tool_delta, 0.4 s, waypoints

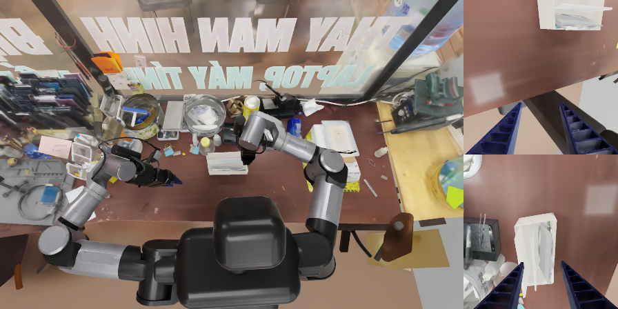R 55 1071 341, 0 100 0, 5 0 -100, 50. L -233 1060 219, 52 85 3, 85 -52 6, 51. Camera 1262, 0 95 31, 100 0 0

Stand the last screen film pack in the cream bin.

done
